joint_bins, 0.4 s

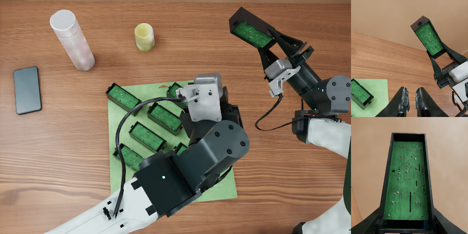R joints -3 105 43 80 -45 -46, 447 -164 270, 72 65 24, 20 -53 83, 40. L joints -60 76 61 -9 -38 -42, 293 -44 317, 90 -29 -32, -15 -90 40, 5. Camera 45 49 863, 35 -1 -94, -2 -100 1

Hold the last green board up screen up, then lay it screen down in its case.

141 125 152 113 107 106 79 130 132 121 167 124 94 11
